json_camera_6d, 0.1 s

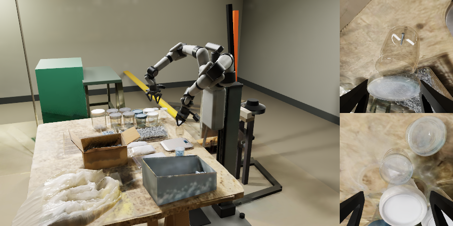R -119 -91 2281, 6 91 41, 70 25 -66, 75. L 66 62 1979, -27 77 57, -34 48 -81, 55. Camera 831, 0 -94 -34
{"right": {"position": [-0.119, -0.091, 2.281], "rotation": [0.709, -0.322, 0.627, 0.703, 0.253, -0.665], "gripper": 0.075}, "left": {"position": [0.066, 0.062, 1.979], "rotation": [0.901, 0.411, -0.136, -0.341, 0.480, -0.808], "gripper": 0.055}}

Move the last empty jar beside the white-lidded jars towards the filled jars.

{"right": {"position": [-0.119, -0.086, 2.283], "rotation": [0.709, -0.321, 0.629, 0.704, 0.252, -0.665], "gripper": 0.076}, "left": {"position": [0.066, 0.062, 1.979], "rotation": [0.901, 0.411, -0.136, -0.341, 0.481, -0.808], "gripper": 0.045}}
